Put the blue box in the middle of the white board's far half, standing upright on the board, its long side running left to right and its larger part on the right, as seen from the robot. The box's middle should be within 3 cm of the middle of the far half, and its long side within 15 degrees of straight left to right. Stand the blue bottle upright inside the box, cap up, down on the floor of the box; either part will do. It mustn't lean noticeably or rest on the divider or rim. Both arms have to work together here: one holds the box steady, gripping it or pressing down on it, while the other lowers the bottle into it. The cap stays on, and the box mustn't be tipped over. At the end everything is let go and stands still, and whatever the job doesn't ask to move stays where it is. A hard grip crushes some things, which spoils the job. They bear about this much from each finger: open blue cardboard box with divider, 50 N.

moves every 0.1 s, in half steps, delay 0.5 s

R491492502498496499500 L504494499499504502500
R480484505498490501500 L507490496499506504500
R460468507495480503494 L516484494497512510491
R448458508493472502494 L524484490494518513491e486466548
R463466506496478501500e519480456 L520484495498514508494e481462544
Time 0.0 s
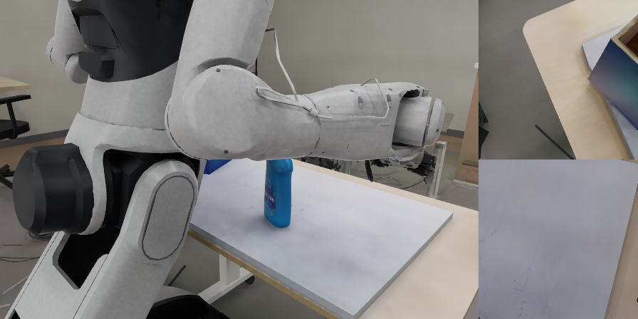C520 R589572430537560571588502452120e493524351 L469561587574558533539503408120e390514494

R461470505494478500494e527474450 L514494494498516514491
R444468507489472501494 L523498486495522517491
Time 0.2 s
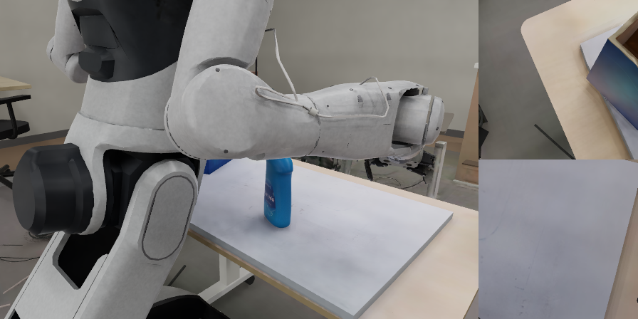C520 R587571430534561571589503455120e493523350 L469560587574559531537503407120e390514495

R452470507494476500500 L523490494499518512494
R452474509494474498495 L523492494499518512491e502466544
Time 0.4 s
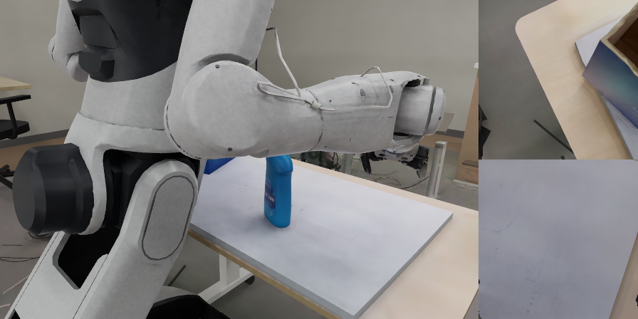C520 R582567431526563573593503464116e494522347 L472558586574562525531502405112e389511499

R440474507490468499495e545466453 L525496486497522516492e508458552
R456478508494478500500e544466455 L516498494500516515495
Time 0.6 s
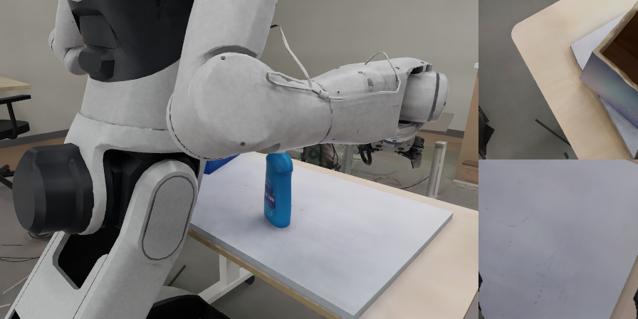C520 R579564431521564573595503470113e497520343 L473558584572566520526502403109e389508503

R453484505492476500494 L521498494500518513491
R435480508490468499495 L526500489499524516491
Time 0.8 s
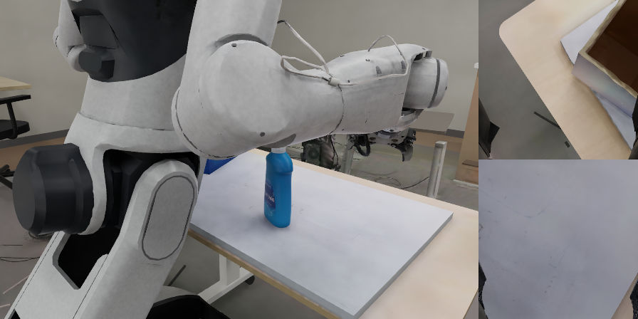C520 R573561433514566574598502479110e499518339 L476557584570570515519502402103e390506507

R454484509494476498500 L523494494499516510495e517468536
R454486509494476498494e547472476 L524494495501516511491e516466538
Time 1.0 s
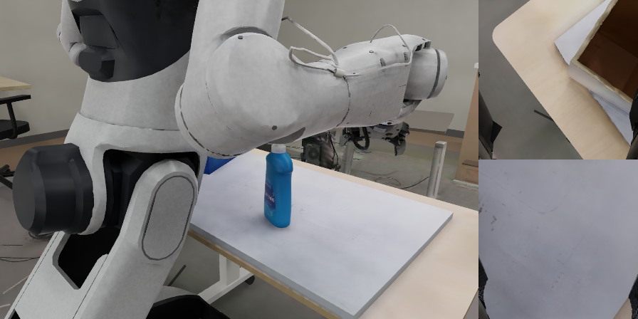C520 R568558434507568573599502489106e502515336 L479557582567573509511502401096e391503511

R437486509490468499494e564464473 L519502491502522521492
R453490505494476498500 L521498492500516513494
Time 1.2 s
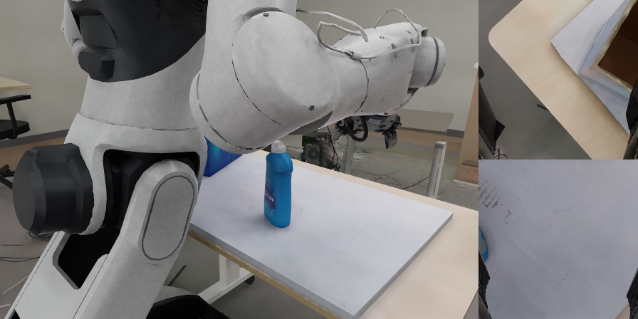C520 R564557434501570571600502496104e506512332 L480557581564577504505502400093e393501515

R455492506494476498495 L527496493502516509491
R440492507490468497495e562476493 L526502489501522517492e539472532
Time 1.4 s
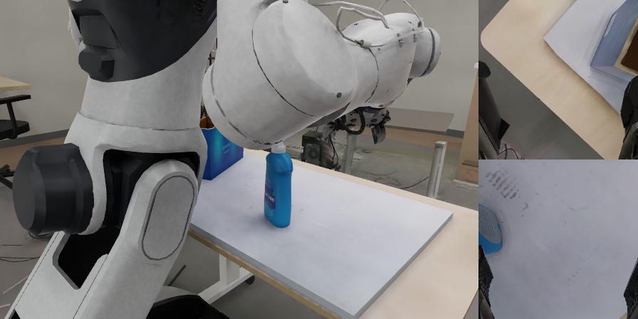C520 R558554435495572569600501506101e510510330 L484556580562579500498501400088e395498518

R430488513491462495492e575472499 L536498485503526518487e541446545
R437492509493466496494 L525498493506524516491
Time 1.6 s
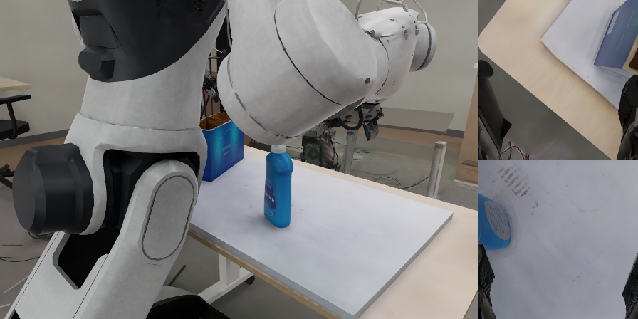C520 R554554436490574567599501513098e513508328 L484557579557582497492502400083e397496521

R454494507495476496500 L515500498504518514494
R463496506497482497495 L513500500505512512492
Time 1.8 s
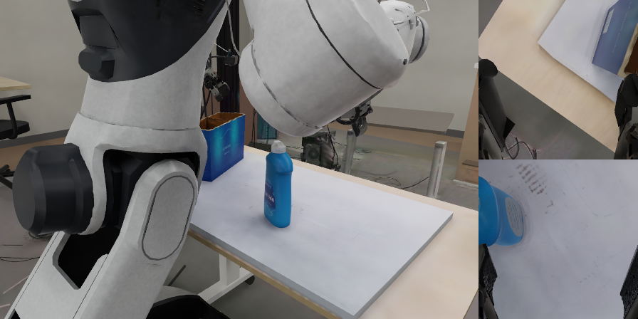C520 R548553436484576563597501523094e520505327 L486557578552585493485501401077e402495524

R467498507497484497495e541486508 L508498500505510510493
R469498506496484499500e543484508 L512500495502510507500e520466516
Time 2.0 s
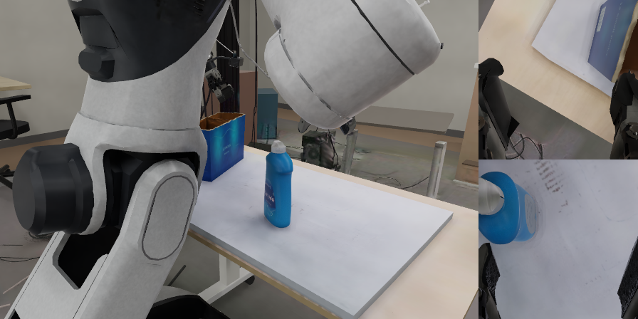C520 R541552438477578558593501536089e526503327 L491557575546588489475501403069e405491527

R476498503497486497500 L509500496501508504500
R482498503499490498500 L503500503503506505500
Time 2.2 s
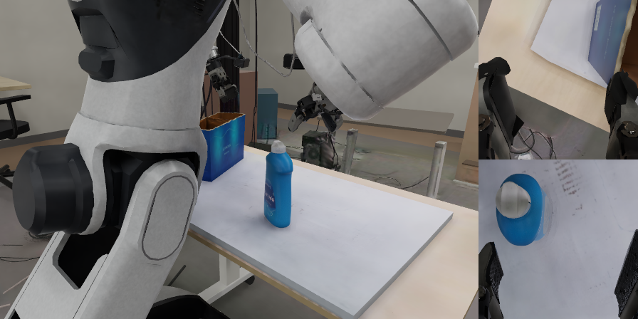C520 R536551438473580554589501545086e530502328 L493557574541590487468500405064e408486531

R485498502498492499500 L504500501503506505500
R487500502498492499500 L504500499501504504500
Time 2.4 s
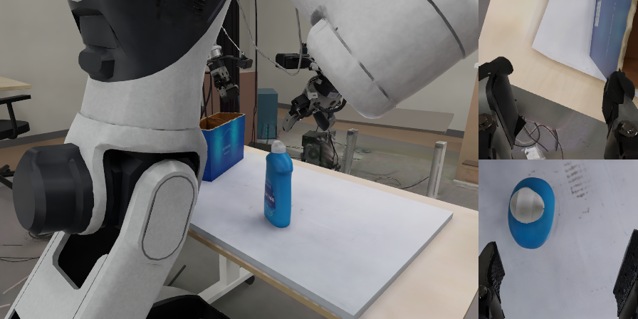C520 R533551439470580551587501549082e534501328 L494557575537592487465501406058e411483533

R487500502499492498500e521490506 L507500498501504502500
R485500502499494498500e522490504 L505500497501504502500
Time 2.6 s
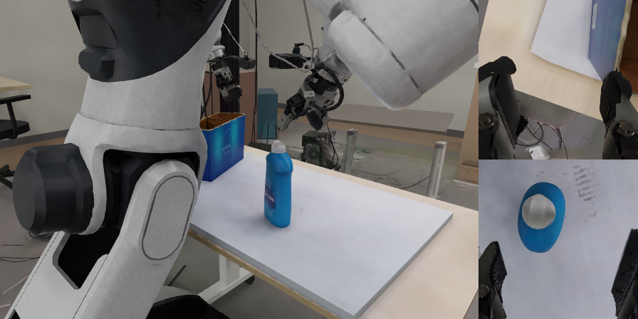C520 R530551439468581549584501554082e537500329 L495557574535593486462500407058e413480534

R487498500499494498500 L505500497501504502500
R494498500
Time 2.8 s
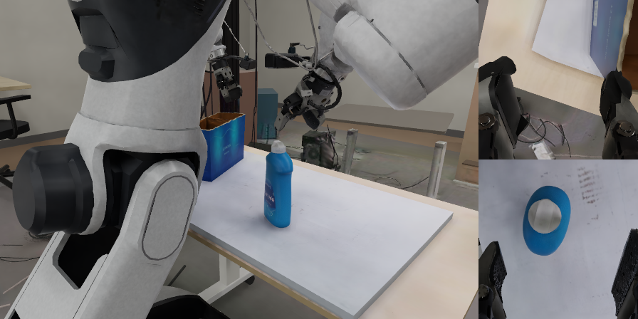C520 R529551439467582547583501556082e538500330 L495557574533593486460501408058e414478535

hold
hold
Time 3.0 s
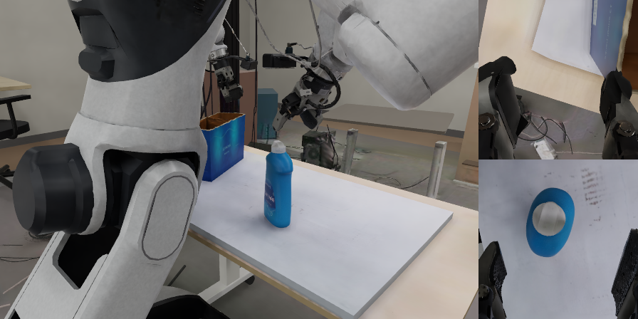C520 R527551440466582546582501558082e540500331 L496557574533594486459501409058e415477535

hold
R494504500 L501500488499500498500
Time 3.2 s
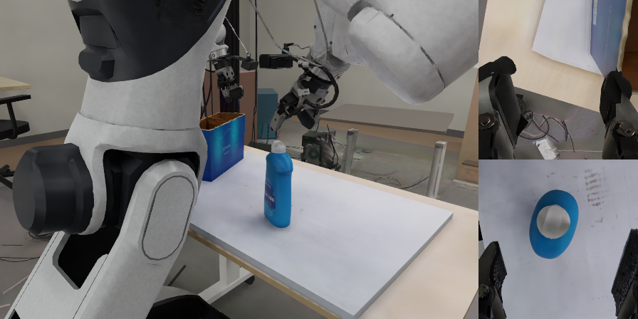C520 R526551440466583545580500559082e542499332 L496557573532594486458501409058e416476535

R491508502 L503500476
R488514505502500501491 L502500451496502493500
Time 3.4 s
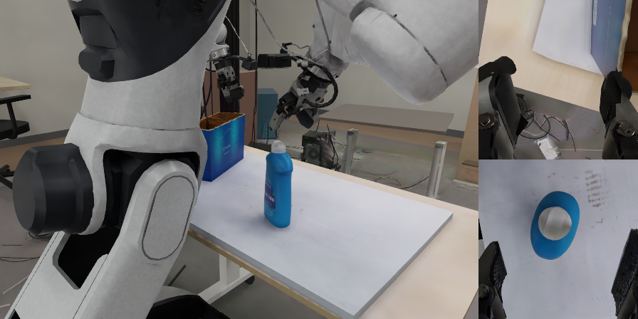C520 R526551440466583545580500560082e542499332 L496557573531594486458501409058e416476536

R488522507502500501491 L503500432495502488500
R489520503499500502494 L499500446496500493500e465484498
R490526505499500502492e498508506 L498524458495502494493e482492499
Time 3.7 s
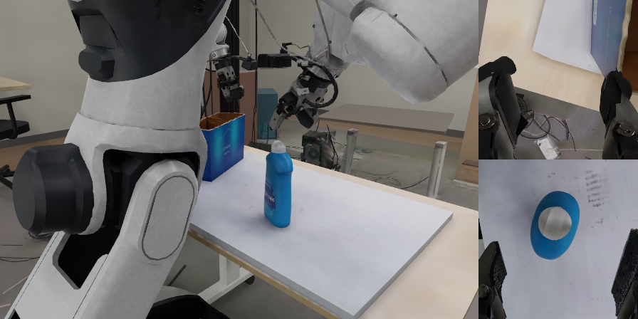C520 R526551440466583545580500560082e542499332 L497557573532594486458501409058e415476536

R493534508500502500493e498512508 L495544465497502495493
R494534507499502502492 L488566476497500497490
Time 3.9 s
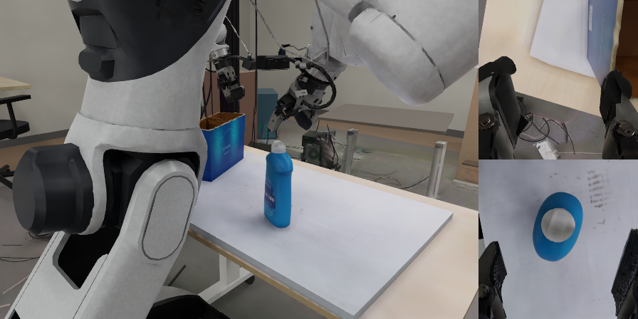C520 R525552440466583545580500560080e541500332 L497557570533593485458501409058e413476535

R494526507 L488572490498500499493
R496516505 L490550499
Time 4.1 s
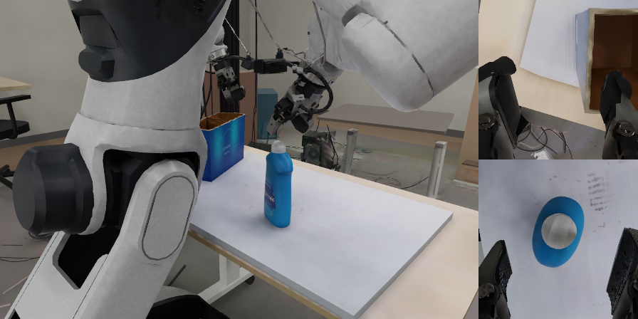C520 R524554441466583545580500560074e540501332 L498557564537591484458501409058e409476535

R496512505 L494536498
R496512505 L495534503
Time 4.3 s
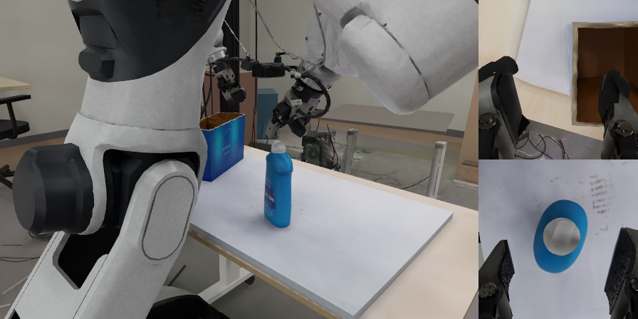C520 R523558441466583545580500560067e540503333 L498561559540590482457501410052e408476535

R499510504e509498505 L496530501
R499508502e513494504 L496522499
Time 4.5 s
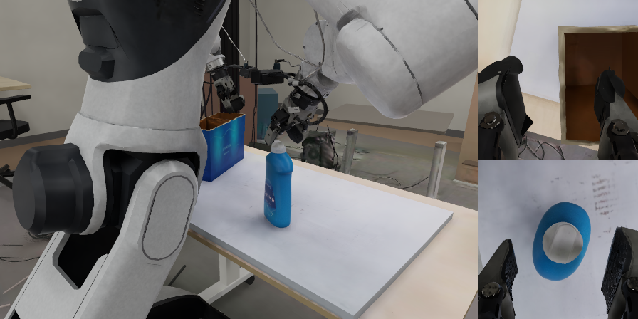C520 R523561442466582545580500560063e539504334 L497567558540590482457501410046e408478534

R502506499499500498460 L498510499499500502460e507494504
R501502498498500499460 L498506499499500502460e505490504
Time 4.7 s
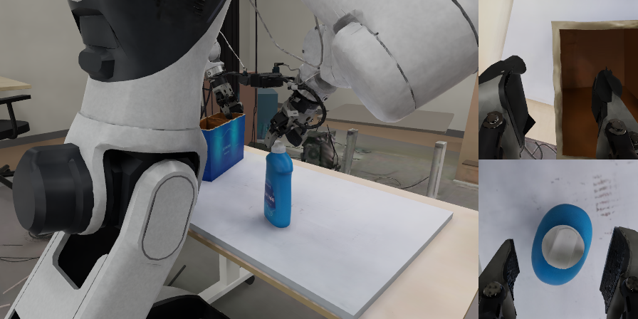C520 R522561442466582545580501560063e538504334 L497570558540590482457501410045e409479534

R502500501500500500460 L499500502502500501468
R502500501500500500469 L500498500500498500488
